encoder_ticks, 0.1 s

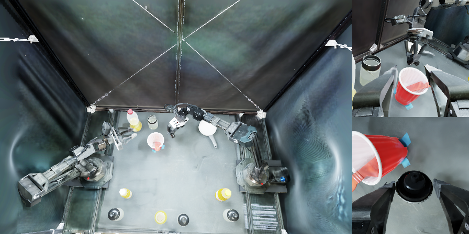R joints -38 31 -14 34 63 -3, 234 23 107, -27 46 -85, 61 -60 -52, 55. L joints 56 -47 74 57 -32 -70, 176 231 229, 48 -87 -13, -79 -49 37, 40. Camera -221 8 1250, 44 -1 -90, 3 -100 2
1617,2403,1889,2438,2765,2009,55,2687,1517,2895,2696,1682,1257,40

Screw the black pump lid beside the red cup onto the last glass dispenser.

1606,2328,1997,2522,2721,2014,34,2572,1506,2862,2667,1782,1182,40
